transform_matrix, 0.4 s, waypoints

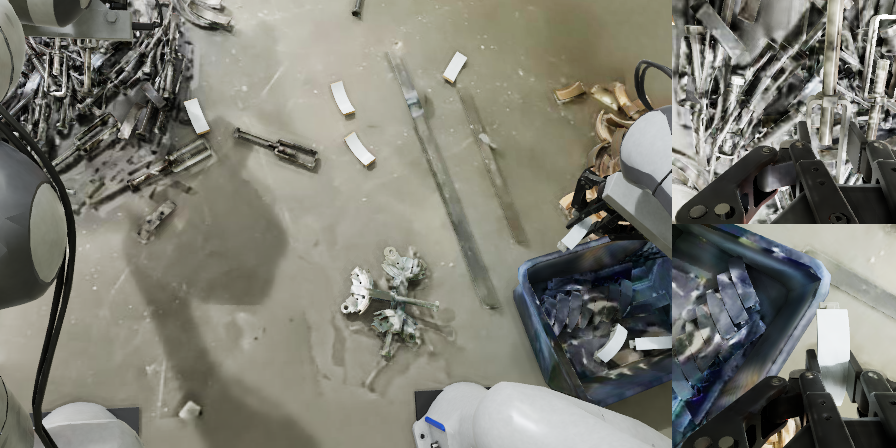R 300 -448 179, -22 17 -96, 69 72 -3, 21. L 629 298 106, 2 0 -100, -2 100 0, 30. Camera 111 122 1046, 21 -20 -96, -5 -98 20
right matrix: -0.690 0.689 -0.222 0.300 0.667 0.724 0.174 -0.448 0.280 -0.028 -0.959 0.179; gripper: 0.021
left matrix: -1.000 -0.020 0.015 0.629 -0.020 1.000 0.004 0.298 -0.015 0.004 -1.000 0.106; gripper: 0.030

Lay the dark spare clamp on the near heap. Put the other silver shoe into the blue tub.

right matrix: -0.712 0.661 -0.236 0.167 0.630 0.750 0.201 -0.522 0.311 -0.006 -0.951 0.189; gripper: 0.000
left matrix: -1.000 0.005 -0.001 0.643 0.005 1.000 -0.004 0.301 0.001 -0.004 -1.000 0.060; gripper: 0.000
